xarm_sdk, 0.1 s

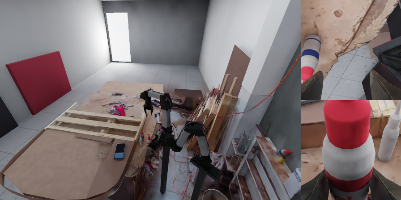R -229 220 132, -48 87 -8, 88 48 0, 37. L -13 467 201, -1 -2 -100, 82 -58 0, 44. Camera -801 -405 1064, 59 63 -50, 73 -68 0
right.set_servo_cartesian([-229.2, 219.8, 131.7, -179.5, -85.5, 118.1])
right.set_gripper_position(366)
left.set_servo_cartesian([-12.9, 467.4, 200.5, 179.7, 0.9, 54.9])
left.set_gripper_position(433)

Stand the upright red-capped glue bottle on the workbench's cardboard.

right.set_servo_cartesian([-268.0, 283.9, 118.7, -177.2, -89.2, 116.3])
right.set_gripper_position(0)
left.set_servo_cartesian([-12.6, 467.5, 200.3, 179.7, 0.8, 54.9])
left.set_gripper_position(426)
